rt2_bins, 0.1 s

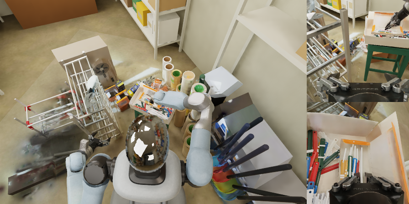R 688 24 475, 53 24 -81, 81 -44 39, 13. L 299 322 580, 79 -23 -57, -28 -96 1, 104. Camera -172 -21 1708, 56 2 -83, 5 -100 1

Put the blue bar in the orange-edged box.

0 124 127 134 128 130 128 225 128 128 128 128 128 128 0
